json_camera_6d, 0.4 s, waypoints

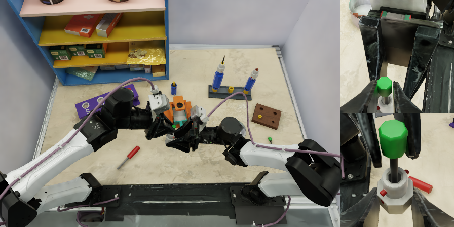R 0 88 815, -100 -6 -3, 3 -76 65, 28. L 6 42 759, 93 2 36, 21 77 -60, 12. Camera 949, 0 -49 -87
{"right": {"position": [0.000, 0.088, 0.815], "rotation": [0.060, -0.648, -0.759, 0.032, -0.759, 0.651], "gripper": 0.028}, "left": {"position": [0.006, 0.042, 0.759], "rotation": [0.286, -0.639, -0.714, 0.212, 0.769, -0.603], "gripper": 0.012}}

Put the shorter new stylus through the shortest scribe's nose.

{"right": {"position": [0.000, 0.088, 0.815], "rotation": [0.057, -0.653, -0.755, 0.039, -0.754, 0.656], "gripper": 0.000}, "left": {"position": [0.005, 0.046, 0.765], "rotation": [0.266, -0.629, -0.730, 0.210, 0.777, -0.593], "gripper": 0.000}}
